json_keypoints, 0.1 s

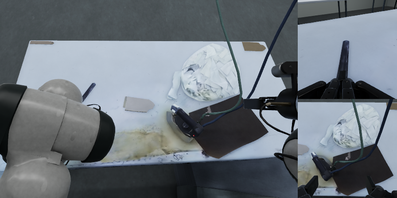R 349 -354 389, 46 0 -89, 1 -100 0, 89. L 520 308 18, 80 -39 -45, -46 -89 -3, 3. Camera 116 24 877, 46 -8 -89, -6 -100 7
{"right": {"points": [293.6, -354.5, 495.1, 348.4, -299.8, 388.4, 349.3, -409.0, 388.7]}, "left": {"points": [424.0, 355.7, 71.9, 514.7, 298.0, 17.4, 525.4, 318.7, 18.1]}}

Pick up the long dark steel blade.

{"left": {"points": [423.8, 355.7, 68.4, 504.8, 279.5, 13.2, 533.9, 336.1, 14.6]}}
